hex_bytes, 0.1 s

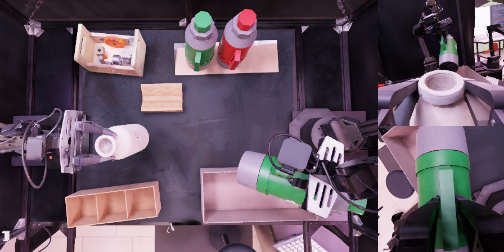R 238 534 -80, -23 96 -14, 39 23 89, 15. L -192 551 -11, 98 -11 -13, -12 16 -98, 48. Camera 857, 0 100 7, 100 0 0

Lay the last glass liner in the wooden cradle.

8118068018048237E5FFF7EA7D681A82D7D57FAF3D
